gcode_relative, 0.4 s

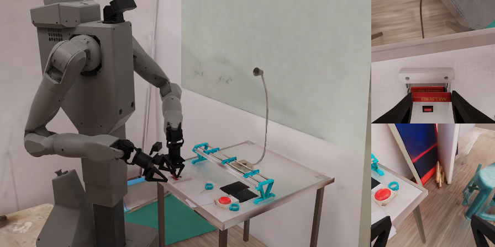R 446 -252 200, 93 0 -37, 0 -100 -1, 89. L 346 64 33, -1 1 -100, -71 70 1, 44. Camera 994 -1602 950, -31 89 -34, 94 33 0

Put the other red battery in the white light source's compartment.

T2 G91 G1 X-2.0 Y-0.3 Z-6.1 A-0.1 B0.0 C0.2 S41.0
